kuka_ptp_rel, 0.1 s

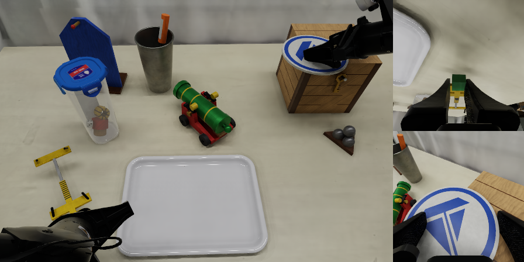R joints -15 116 -81 69 50 -95, 505 -254 165, 57 59 -57, 66 -74 -10, 94. L joints -71 88 -27 40 50 46, 159 184 63, 44 28 -85, -54 84 0, 17. Camera 20 10 484, 63 -1 -78, 1 -100 2

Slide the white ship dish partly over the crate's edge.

R: PTP_REL {A1 -0.06, A2 0.01, A3 -0.25, A4 -0.21, A5 0.09, A6 0.28}
R: GRIP(94.9)
L: GRIP(0.0)
